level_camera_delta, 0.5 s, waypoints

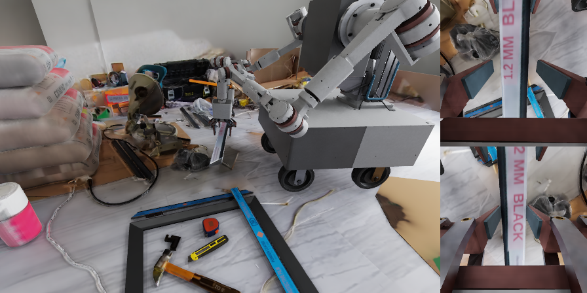R 23 464 1059, -3 98 -20, -99 -1 12, 42. L 14 474 974, 2 97 26, 99 1 -12, 70. Camera 733, 0 49 87, 100 0 0

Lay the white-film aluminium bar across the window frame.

R501501500500499500458 L500500499500500500430
